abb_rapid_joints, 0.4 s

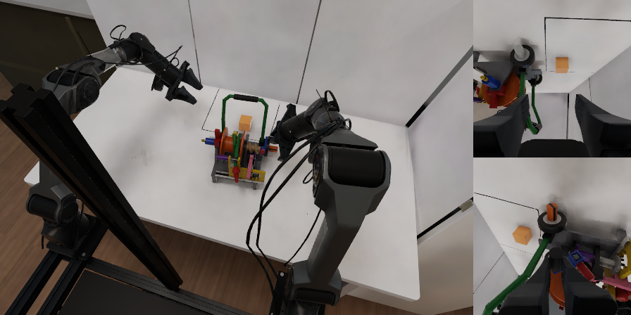R joints 10 104 -67 38 41 65, 385 -150 135, 25 46 -85, -94 -7 -32, 15. L joints -2 130 -110 -49 74 -80, 476 132 156, 6 -74 -67, 100 7 1, 60. Camera -159 -195 799, 55 16 -82, 29 -96 0
T_ROB_R: MoveAbsJ [9.7,103.5,-66.7,37.9,41.2,65.1], vmax, fine, tool0;
T_ROB_R: g_MoveTo 14.7;
T_ROB_L: MoveAbsJ [-1.6,129.8,-109.6,-49.0,73.7,-80.2], vmax, fine, tool0;
T_ROB_L: g_MoveTo 59.9;

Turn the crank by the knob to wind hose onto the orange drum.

T_ROB_R: MoveAbsJ [9.5,104.7,-67.9,37.9,41.5,64.8], vmax, fine, tool0;
T_ROB_R: g_MoveTo 0.0;
T_ROB_L: g_MoveTo 60.2;
